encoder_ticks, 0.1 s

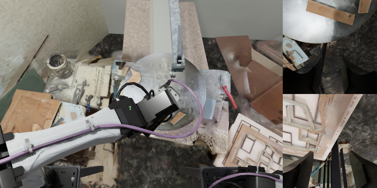R joints -98 156 66 2 0 5, -39 -600 -251, 0 -3 -100, -97 23 -1, 70. L joints -63 102 72 -39 -9 -17, 184 -15 83, 30 -25 -92, -69 -72 -3, 35. Camera 55 1 738, 32 0 -95, 1 -100 0
929,3825,2799,2069,2046,2102,70,1333,3203,2866,1606,1949,1856,35

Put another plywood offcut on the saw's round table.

929,3825,2799,2069,2046,2102,71,1412,2988,2656,1645,1990,1936,40
